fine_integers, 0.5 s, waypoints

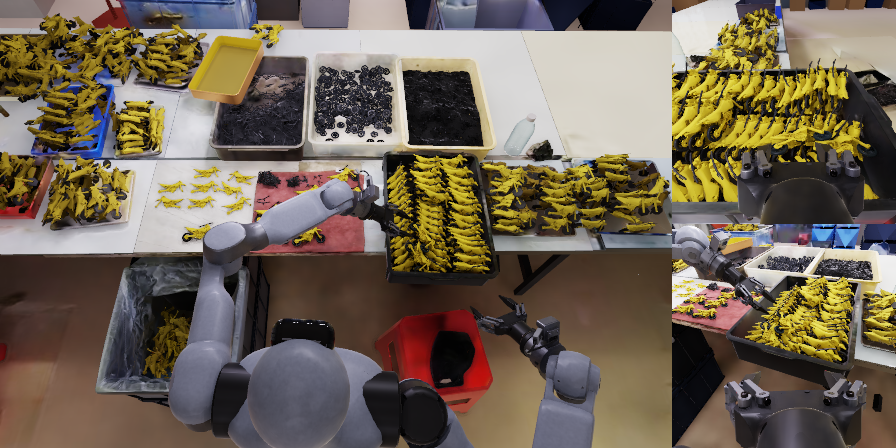R 300 -451 206, 74 32 -59, 39 -92 -1, 90. L 573 -269 121, 2 -82 -58, -100 -3 1, 63. Camera -85 -47 1274, 49 1 -87, 5 -100 1
29967,-45067,20597,-25958,-5153,-13091,8980,57281,-26865,12098,16744,-16194,8542,6337

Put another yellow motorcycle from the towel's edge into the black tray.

29967,-45067,20597,-25958,-5153,-13091,8980,57252,-27019,13387,16583,-16319,8609,6770
